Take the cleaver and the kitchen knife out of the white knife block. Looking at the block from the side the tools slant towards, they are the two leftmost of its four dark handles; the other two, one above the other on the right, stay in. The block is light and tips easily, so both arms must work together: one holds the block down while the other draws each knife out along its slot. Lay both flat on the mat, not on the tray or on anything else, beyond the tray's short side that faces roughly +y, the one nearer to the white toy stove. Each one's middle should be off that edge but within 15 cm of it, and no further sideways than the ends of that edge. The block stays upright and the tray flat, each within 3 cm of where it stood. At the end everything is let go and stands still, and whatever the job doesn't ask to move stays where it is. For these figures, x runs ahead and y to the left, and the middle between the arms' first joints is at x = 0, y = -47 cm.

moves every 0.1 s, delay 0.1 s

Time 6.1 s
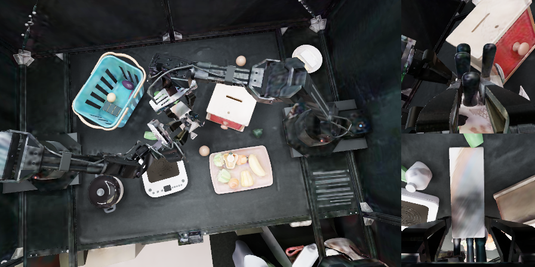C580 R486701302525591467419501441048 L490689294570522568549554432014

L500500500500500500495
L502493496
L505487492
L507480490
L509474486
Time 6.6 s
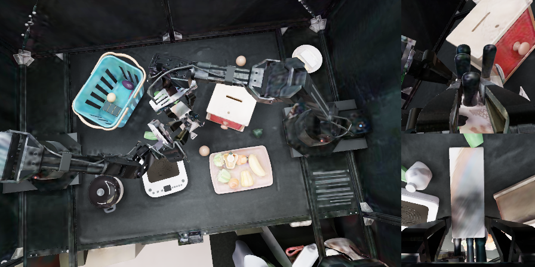C580 R486701302525591467419501441048 L491688293569523569549555432014

L510470484
L510471484
L511467482
L512465481
L513464474499510499490
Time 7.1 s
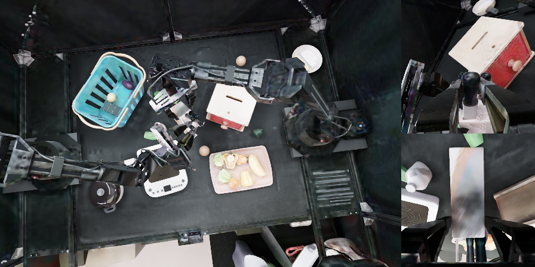C580 R486701302525591467419501441048 L495676287569523569549555433014

L513466467498519501490
L510477463498530504490
L507488461498537506490
L500503464498540511490
L496511468498540515490
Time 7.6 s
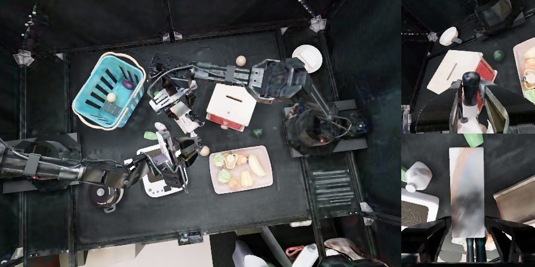C580 R486701302525591467419501441048 L501668271590530532511555417014

L494518468500538520490
L493521468503537523490
L495520467505534525490
L497519469508532527490
L496526472513529530490
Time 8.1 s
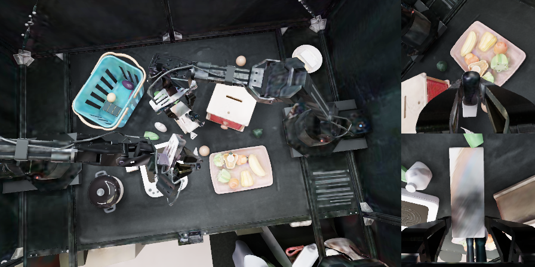C580 R486701302525591467419501441048 L499675256579560485448550430014

L496527475516527531490
L496531476518523532490
L496533474521521532490
L496540476523518531490
L496544477525515531490
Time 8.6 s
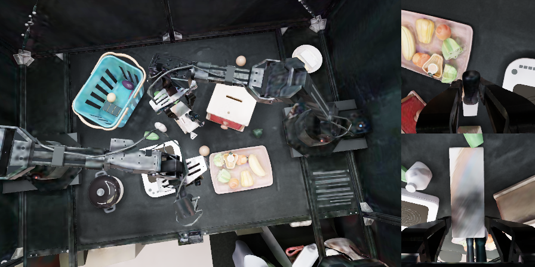C580 R486701302525591467419501441048 L497691247534593487410528467014

L497551482525511528490
L497555486523508525490
L497547491517505519490
L498537495512503513490
L500518497507501506490
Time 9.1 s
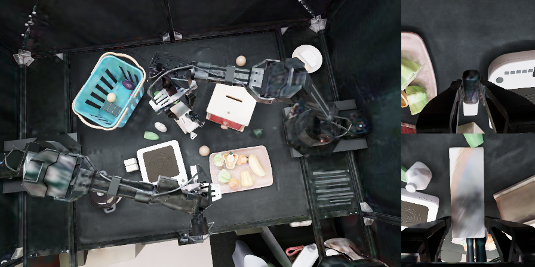C580 R486701302525591467419501441048 L496714241499599515401501484014

L500505498503500502490
L501496496
L500496496
L500496496
L500496496
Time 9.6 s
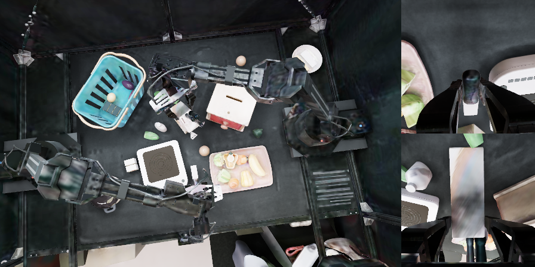C580 R486701302525591467419501441048 L496716242497598518401500484014

L500496496
L500496497
L500497498
L500497500
L501497500
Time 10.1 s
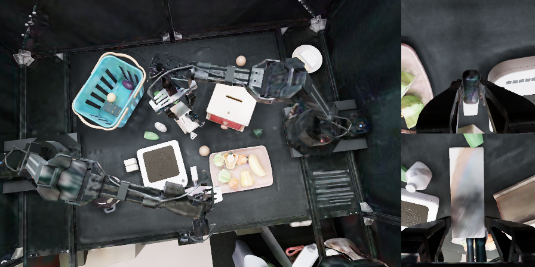C580 R486701302525591467419501441048 L496716241497598518401500484014

L501497500
L500497500
L501497500
L501497500
L500498500
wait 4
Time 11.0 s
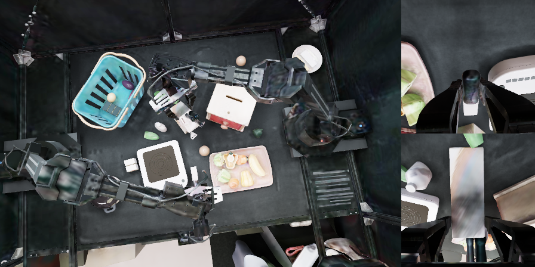C580 R486701302525591467419501441048 L496715241497598517401500484014

hold
L498511500
L496520500
L495526500
L494528500
L494527501
L494527501501501503490
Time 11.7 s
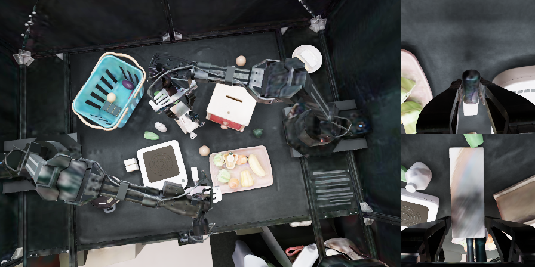C580 R486701302525591467419501441048 L496720240500599516401503484014

L494522502501501503490
L494517502501501504490
L494514501501500503490
L494513501501500503490
L494512501501501503490
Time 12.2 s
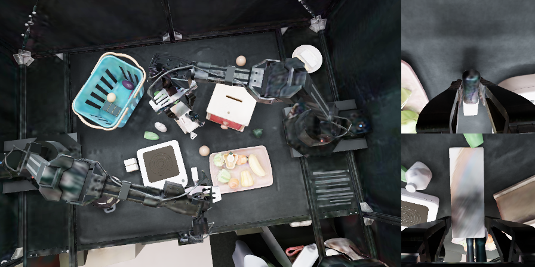C580 R486701302525591467419501441048 L496723240500599516401503484014

L494512502501500503490
L496510501
L497506500
L498503501
hold
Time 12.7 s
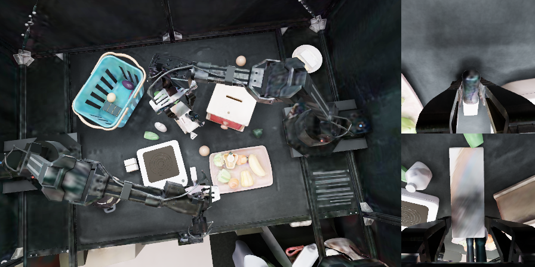C580 R486701302525591467419501441048 L495726241497598517401500484014

hold
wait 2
L500501500500500500514
L501500500500500500510
L500500500500500500507
hold
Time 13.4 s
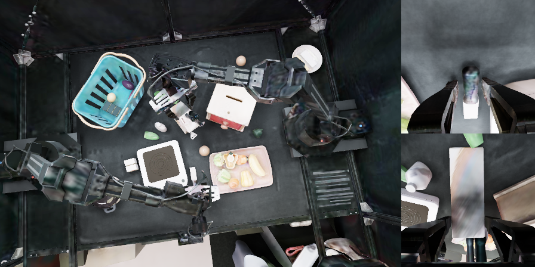C580 R486701302525591467419501441048 L495726241497598517401500484024

hold
hold
L500488500
L500476500
L501457501496499495500
L505439501492498489500
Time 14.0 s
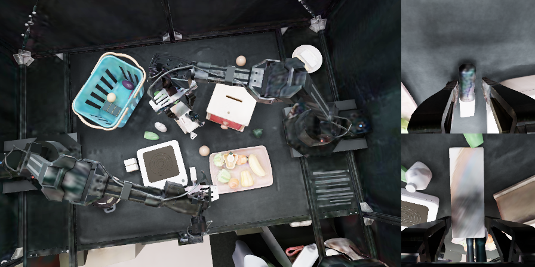C580 R486701302525591467419501441048 L494722241496598517401499483024

L504430505485495481505
L501428512480491476505
L499435520477486471507
L496445524476483470500
L494458525477480470506
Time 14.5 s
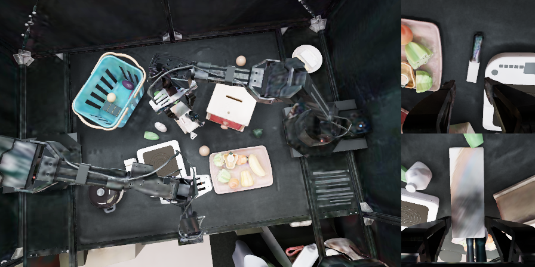C580 R486701302525591467419501441048 L493695244530595491409526466031

L492466526479478471500
L491474529481475471506
L491479530483473472505
L490484533486471472507
L488488536488469473505
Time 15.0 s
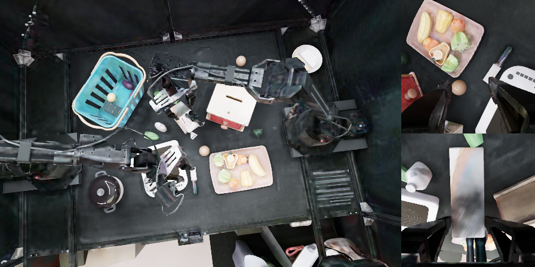C580 R486701302525591467419501441048 L489683255572568486445544429040

L486493539491467475507
L486495542494465476505
L486498542499464479507
L486501541503463482505
L489506542506461486506
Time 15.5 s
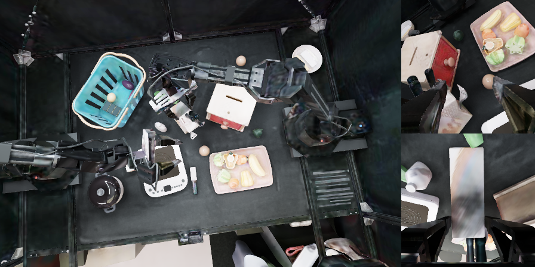C580 R486701302525591467419501441048 L484679272589537525505547412051

L493511543509460489500
L500515538509466493500
L509513531509472495500
L509508519506484498500
L506503508503493499500
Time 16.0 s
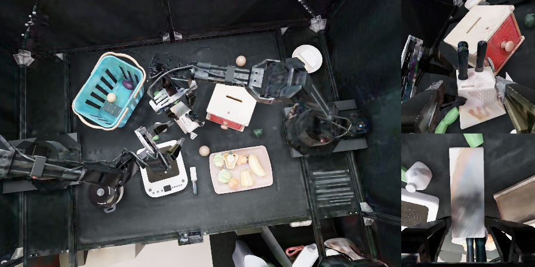C580 R486701302525591467419501441048 L483684287571523567549553431054

L504501502
L503501501
L503501500
L503500500
L503499500
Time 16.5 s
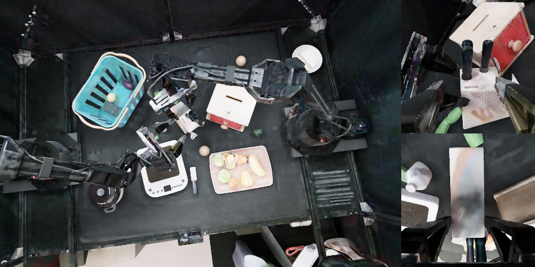C580 R486701302525591467419501441048 L484684287569523568550553432054

hold
hold
hold
hold
L507502508500500500487
L514504517500500500487
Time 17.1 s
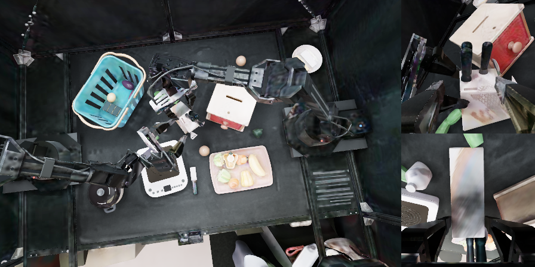C580 R486701302525591467419501441048 L485684287570522568549554432049

L519506523500500501481
L519505526500499500487
L517505522500499500490
L515504518499499499495
L509502511
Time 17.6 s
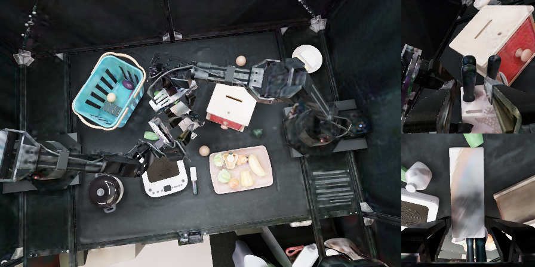C580 R486701302525591467419501441048 L493686296570522568549555432027

L503501506
L501500503
L500499502
L500499503
L499499503
L499499503
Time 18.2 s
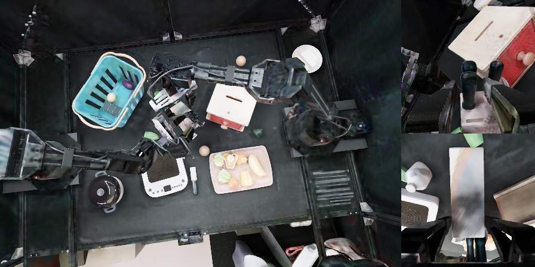C580 R486701302525591467419501441048 L494687297570522568549554432027

hold
hold
hold
hold
L500499500500500500482
L500499500500500500482
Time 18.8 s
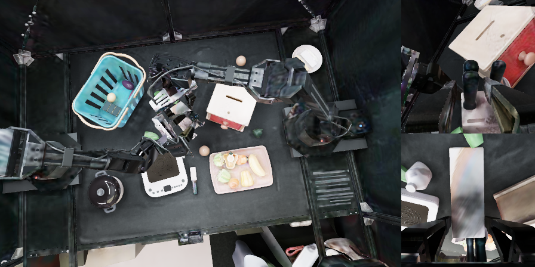C580 R486701302525591467419501441048 L494687297570522568550554432018

L500499500500500500490
L500499500500500500495
hold
hold
L503492496
L505486492
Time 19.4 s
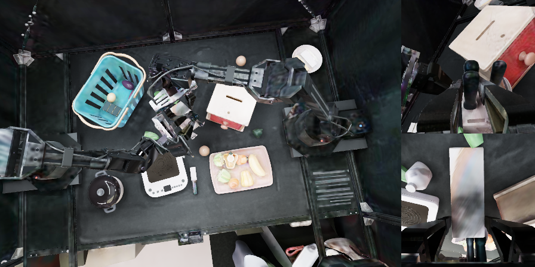C580 R486701302525591467419501441048 L494686298569523569550554432013

L508479489
L509476487
L510474485
L511473483
L512469481
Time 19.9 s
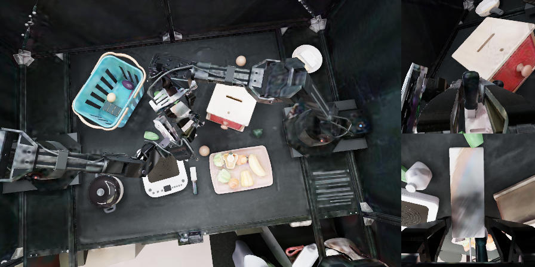C580 R486701302525591467419501441048 L497677293569522569550554432013

L513466479
L515469469499512501490
L516472460499523502490
L513485455498534505504
L508498453498540507500
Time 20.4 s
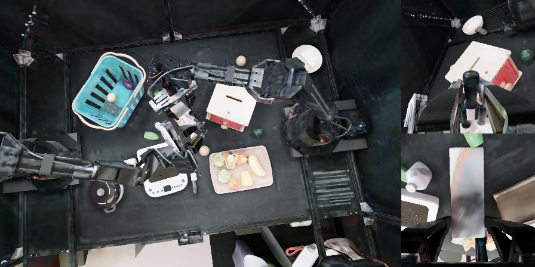C580 R486701302525591467419501441048 L504664280582524551533553422013

L503513455498542513500
L500519459499542517490
L499521458500540521490
L498523458503539523504
R501500500500500499514 L499521458506536526500
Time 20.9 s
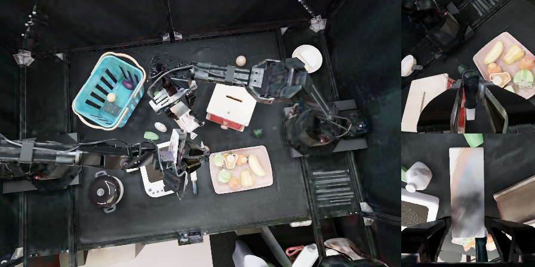C580 R486701302525591467419501441048 L505668260589546494468552421013

R501500500500500499508 L500525460509534529500
R500500501500500500506 L500530463514531531490
L500533465517528531490
R497492503 L499537464520524532504
R494485507 L498540462523522532500
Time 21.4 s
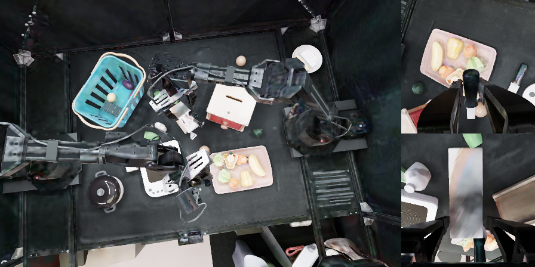C580 R486701302526591468419502441054 L505680245550582475418537457013

R491478512 L498548465526517532490
R489475514 L499554468529514531490
R490469515504501504500 L498559474527509527504
R491463515508501507500 L497561479524506522500
R491460513510501509500 L498553488518503516490
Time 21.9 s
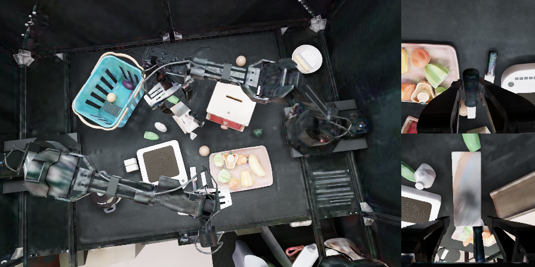C580 R483693306526592471420504440054 L504704233507600506402507483013

R491457511510501510500 L498543493513501511490
R493464506506500509500 L499524496507500506504
R496475501503500506500 L500509497503500502500
R498483500502500505500 L500501497500500500490
R498485500501500504500 L500500496
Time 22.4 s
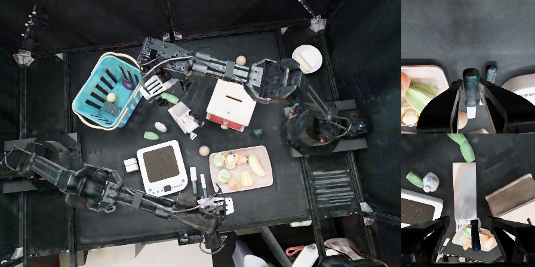C580 R482685309521595478419504441054 L504715233497598518401500484013

R498485500501500504500 L499499496500500500504
R498487499501500504500 L499499496
R498489499501500504500 L499500496500501500490
R498492499 L499501496
R500497500 L499501497500500500504
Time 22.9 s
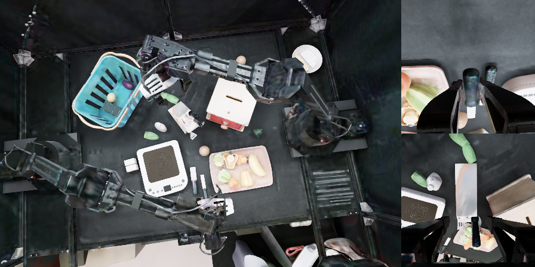C580 R481682309517596479419502441054 L504715232498598517401500484013

hold
L499500501500500501490
hold
L500500501500500500504
hold
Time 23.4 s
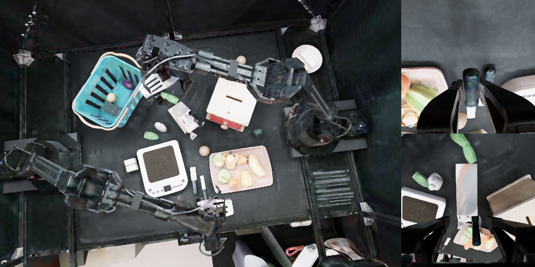C580 R481682309517596479419501441054 L504715231497598518401500484013

L501500501500500500490
hold
L500500501500500500504
hold
L501500500500500500490
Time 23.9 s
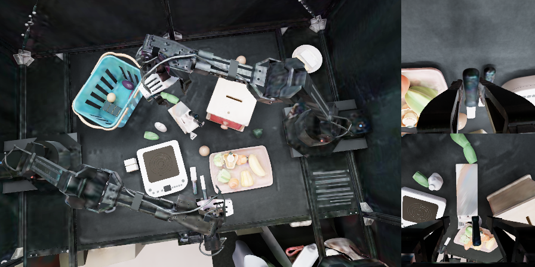C580 R481681309516596479419501441054 L504715231497598518401500484013

hold
L500499500500500500504
hold
L500499500500500499490
hold
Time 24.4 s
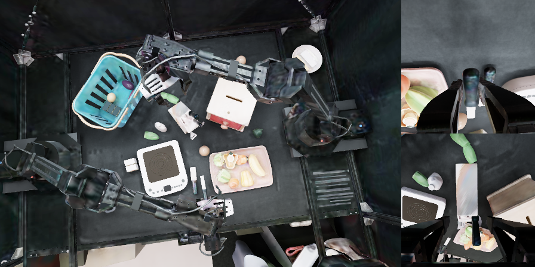C580 R481682309517596479419502441054 L504715231497598517401500484013

L500500500500500500504
L499498500
L499499500500500500490
hold
L500498501500500500504
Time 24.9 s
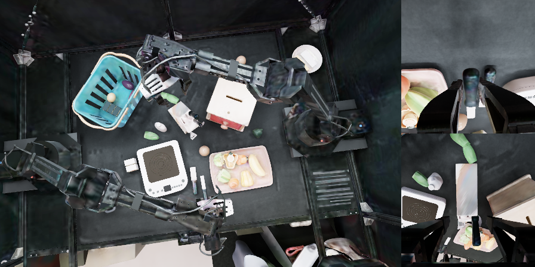C580 R481682309517596479419502441054 L504716231497598518401500484013

L500497500
L500498500500500500490
L501498500
L501497500499500499504
L501498500
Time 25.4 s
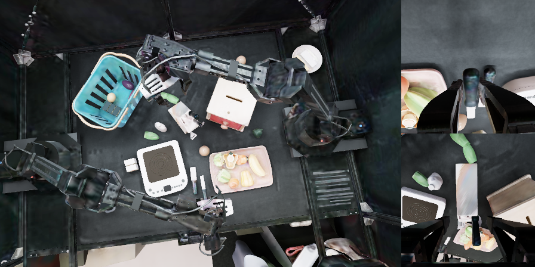C580 R481682309517596479419502441054 L504715231497598518401500484013

hold
L500501501500500500490
hold
L500511502500500501504
L500521501
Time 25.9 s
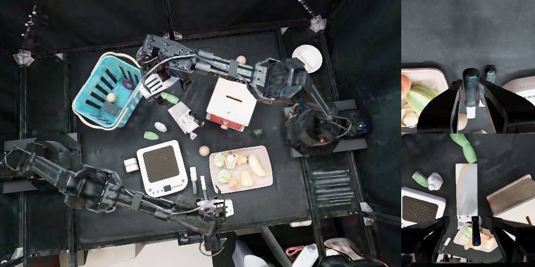C580 R481682309517596479419502441054 L504715231498599517401500484013

L499528502
L498533503501499501490
L497531503
L497529503501499502504
L498522503
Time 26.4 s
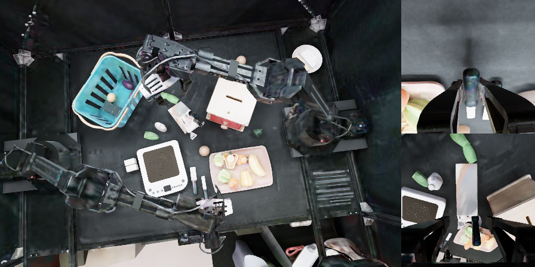C580 R481682309517596479419502441054 L505722231499599516401502485013

L497517503
L497513503501499502490
L497512503
L497511503501499502504
L497511503
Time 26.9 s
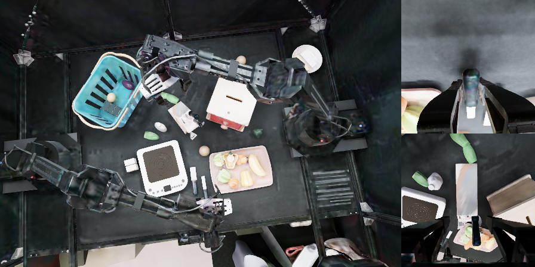C580 R481682309517596479419502441054 L505724231499599517401502485013

L498509503
L499506502500500501490
L499503501
L500502500500500501504
hold
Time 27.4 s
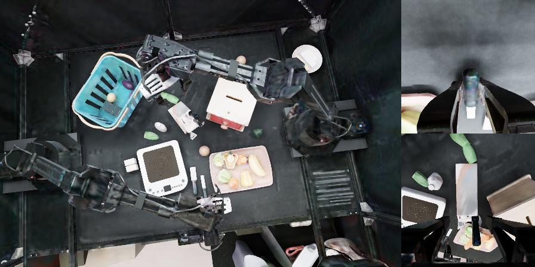C580 R481682309517596479419502441054 L504726232498598517401500484013

L500501500500500500514
L500501501500500500511
L500499500500500500507
hold
hold
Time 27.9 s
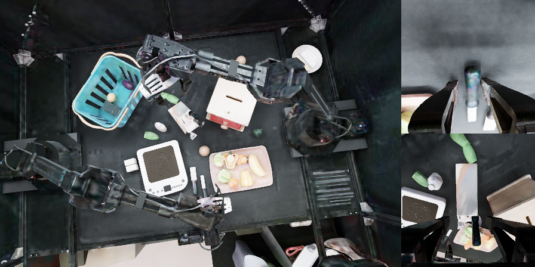C580 R481682309517596479419502441054 L504726232498598517401500484023

hold
L500490500
L500478500
L501464499
L505450499
L506436498499501497512
L506430498499500497512
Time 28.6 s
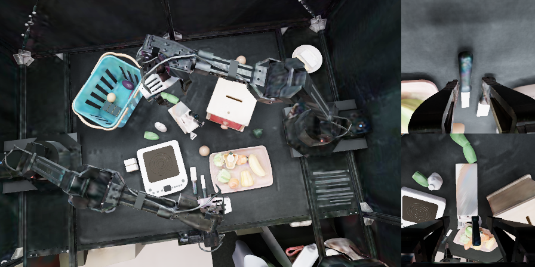C580 R481682309517596479419502441054 L503717232493598518401496484028

L505436499499500496511
L504448499499500496505
L503467499499500496500
L503482500499501497500
L503491500
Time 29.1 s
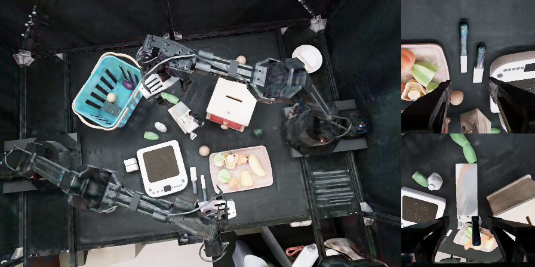C580 R481682309517596479419502441054 L503700232495598518401498484038

L503491500
L503491499
L503491499
L503491499
L502492499
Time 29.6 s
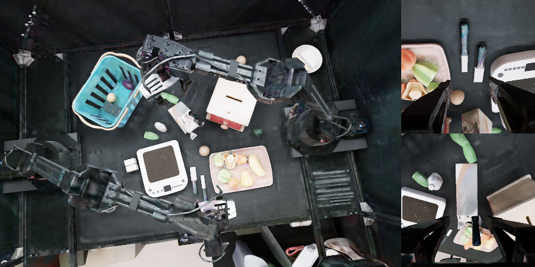C580 R481682309517596479419502441054 L504699232496598517401499484038

L501494499
L501496500
L500497500
hold
hold
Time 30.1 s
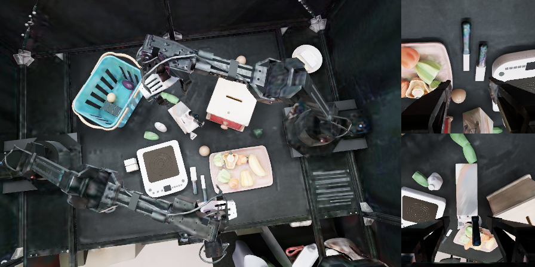C580 R481682309517596479419502441054 L504698232497599517401500484038

hold
hold
hold
hold
hold
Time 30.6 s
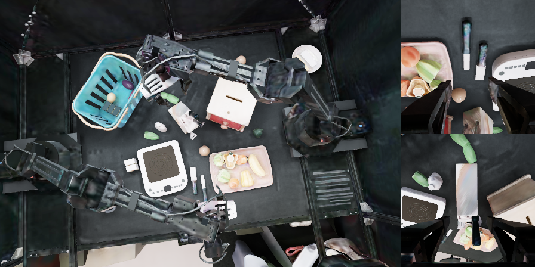C580 R481682309517596479419502441054 L504698232497599517401500484038

hold
hold
hold
hold
hold
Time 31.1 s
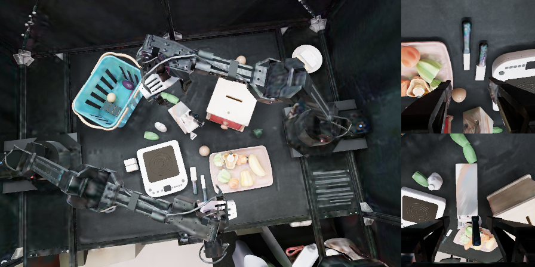C580 R481682309517596479419502441054 L504698232497599517401500484038

hold
hold
hold
hold
hold
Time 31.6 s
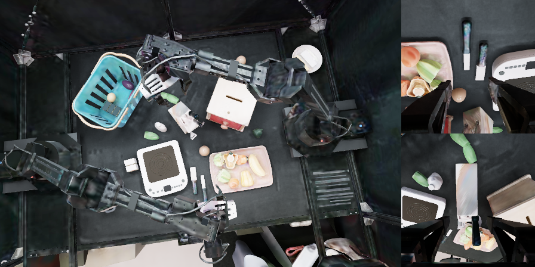C580 R481682309517596479419502441054 L504698232497599517401500484038

done
